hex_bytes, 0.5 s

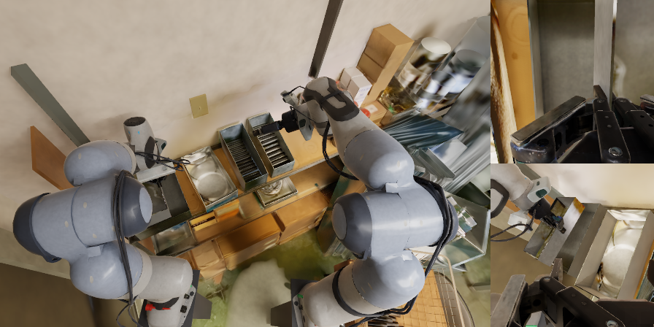R 61 766 612, -87 50 0, 38 65 65, 88. L -347 985 500, 1 98 -18, -90 -7 -43, 5. Camera 1117, 2 85 53, 100 -2 0

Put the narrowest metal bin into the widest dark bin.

7FC7F68048097FC8000007CF7F39017FD6D17F6FE8
